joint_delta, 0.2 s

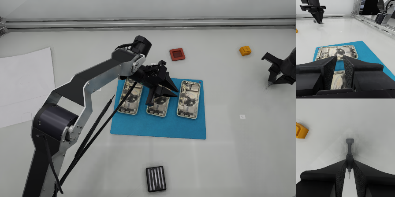R joints -18 136 110 -61 0 24, 447 -437 33, 4 -2 -100, -66 -75 -1, 16. L joints -27 145 109 -36 57 71, 392 -73 49, -23 -83 -51, -96 29 -4, 19. Camera 106 23 636, 41 0 -91, -1 -100 0

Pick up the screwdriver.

R501496514489502500484 L500500500500500500499
